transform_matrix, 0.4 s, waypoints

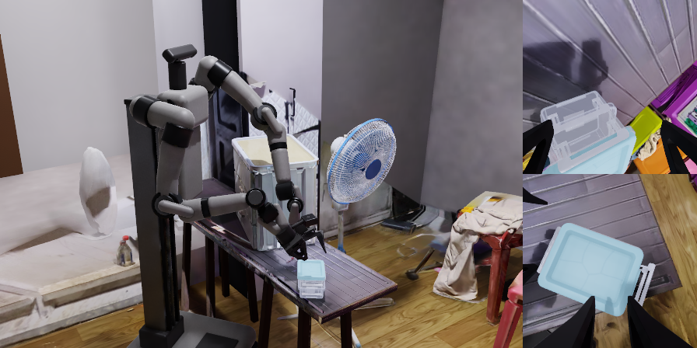R 477 -109 154, 46 36 -81, 62 -79 0, 26. L 478 21 85, 54 -12 -83, 82 29 49, 89. Camera 890 -1583 993, -33 88 -34, 94 35 0
right matrix: 0.638 0.619 0.458 0.477 0.503 -0.785 0.360 -0.109 0.583 0.001 -0.813 0.154; gripper: 0.026
left matrix: -0.180 0.823 0.538 0.478 0.951 0.286 -0.119 0.021 -0.252 0.490 -0.834 0.085; gripper: 0.089

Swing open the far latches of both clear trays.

right matrix: 0.639 0.618 0.458 0.477 0.504 -0.786 0.358 -0.109 0.581 0.002 -0.814 0.153
left matrix: -0.186 0.837 0.515 0.475 0.954 0.280 -0.110 0.003 -0.236 0.471 -0.850 0.059
